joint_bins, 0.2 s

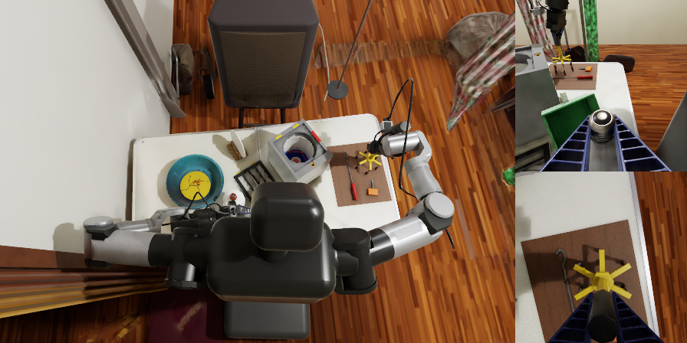R joints -44 -76 42 -77 -77 61 -76, 457 -463 178, 35 -3 -94, -4 -100 2, 22. L joints -9 85 -63 -137 11 -20 73, 153 40 272, 17 -96 -21, -99 -17 0, 25. Camera -45 28 1403, 31 1 -95, 2 -100 -1

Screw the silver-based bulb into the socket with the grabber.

125 121 124 122 124 136 129 0 128 128 128 128 128 128 128 0
